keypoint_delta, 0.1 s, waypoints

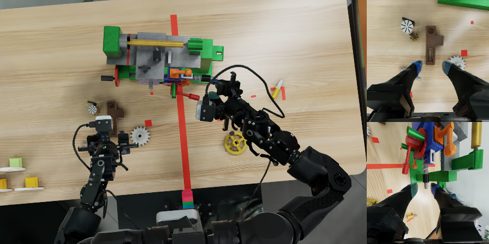R 75 1263 197, -47 68 57, 7 -61 79, 28. L -211 1419 82, -3 87 50, 100 -1 7, 47. Camera 1470, 0 100 8, 100 0 0

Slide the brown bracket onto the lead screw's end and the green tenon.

R499499500501504497502498504 L497524511505500501496500500
